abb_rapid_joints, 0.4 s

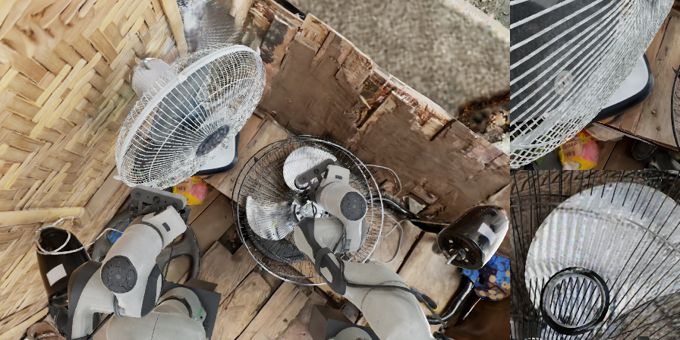R joints 23 8 5 -138 14 162 -28, 497 -36 145, 20 20 -96, 69 -73 -1, 80. L joints 4 -64 4 -162 3 125 8, 350 352 402, 46 2 -89, -4 -100 -4, 75. Camera 330 120 1469, 14 3 -99, 22 -98 0
T_ROB_R: MoveAbsJ [22.6,8.2,5.1,-138.4,13.5,161.6,-28.3], vmax, fine, tool0;
T_ROB_R: g_MoveTo 79.8;
T_ROB_L: MoveAbsJ [3.9,-63.8,4.1,-161.6,2.9,124.6,7.9], vmax, fine, tool0;
T_ROB_L: g_MoveTo 74.6;

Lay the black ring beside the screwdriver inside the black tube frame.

T_ROB_R: MoveAbsJ [25.1,15.9,4.0,-133.0,11.6,165.0,-23.8], vmax, fine, tool0;
T_ROB_R: g_MoveTo 80.2;
T_ROB_L: MoveAbsJ [3.6,-63.8,4.1,-161.6,3.0,124.6,7.7], vmax, fine, tool0;
T_ROB_L: g_MoveTo 74.8;
